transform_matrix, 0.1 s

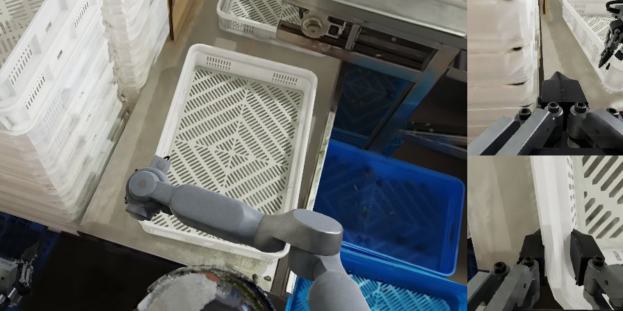R 469 153 72, 22 16 -96, -37 -90 -24, 21. L 334 359 216, 88 -36 -31, -38 -93 0, 0. Camera 1 4 1324, 44 -7 -89, -4 -100 6
right matrix: 0.903 -0.366 0.223 0.469 -0.405 -0.900 0.161 0.153 0.142 -0.236 -0.961 0.072; gripper: 0.021
left matrix: 0.289 -0.380 0.879 0.334 -0.118 -0.925 -0.361 0.359 0.950 0.001 -0.312 0.216; gripper: 0.000

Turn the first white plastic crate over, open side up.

right matrix: 0.902 -0.377 0.210 0.470 -0.410 -0.900 0.148 0.152 0.133 -0.220 -0.966 0.061; gripper: 0.000
left matrix: 0.289 -0.380 0.879 0.334 -0.118 -0.925 -0.361 0.359 0.950 0.000 -0.312 0.216
